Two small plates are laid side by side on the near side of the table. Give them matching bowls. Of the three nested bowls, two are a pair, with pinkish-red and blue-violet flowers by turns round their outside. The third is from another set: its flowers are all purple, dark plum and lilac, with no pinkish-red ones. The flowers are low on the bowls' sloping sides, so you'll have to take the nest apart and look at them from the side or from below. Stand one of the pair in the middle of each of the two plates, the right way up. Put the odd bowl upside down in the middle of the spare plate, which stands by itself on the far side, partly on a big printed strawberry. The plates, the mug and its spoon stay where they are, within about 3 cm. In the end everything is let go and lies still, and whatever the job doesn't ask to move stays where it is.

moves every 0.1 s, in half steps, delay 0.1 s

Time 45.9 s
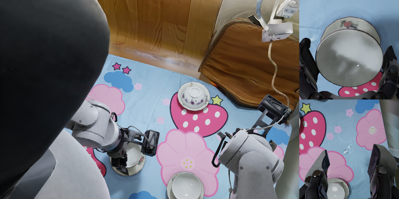C564 R571690312536582544577500436065e547656207 L487729309534594495482501402102e397658351

L498520499
L499516497
L499514497
L499512497
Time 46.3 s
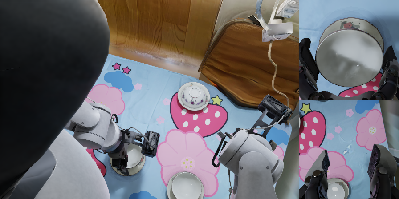C564 R571690312536582544577500436065e547656207 L487732310534594495482501402102e397659350

L498512499
L498514499
L498508499498500499514
L499504497498500499514
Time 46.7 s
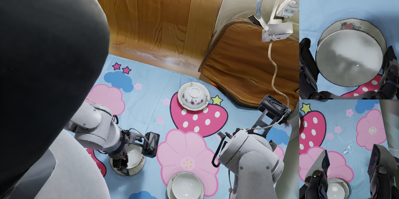C564 R571690312536582544577500436065e547656207 L487734310535594495482501402104e397659350

L498502499500500500511
hold
hold
hold
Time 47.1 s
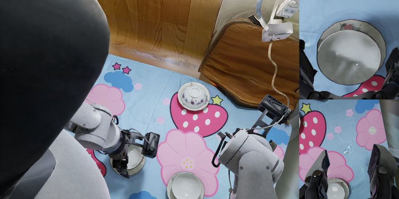C564 R571690312536582544577500436065e547656207 L487734310535594495482501402115e397659350

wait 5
L498478499
L498456499
L505424507
L505402515
L508402539
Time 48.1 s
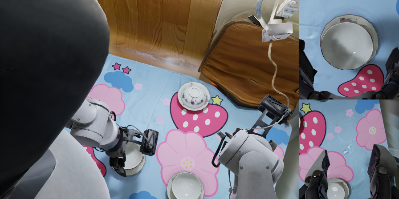C564 R571690312536582544577500436065e547656207 L486724310533594495482501402115e397657352

L509412561
L507436573
L508454571
L505472556
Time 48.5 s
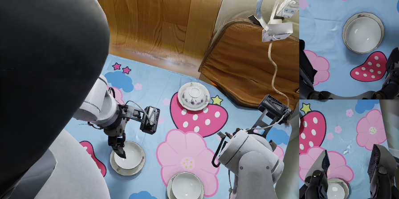C564 R571690312536582544577500436065e547656207 L486709320534594494482500402115e394650358

L506480542
L501490522
L501496510e501486510
Le504490509
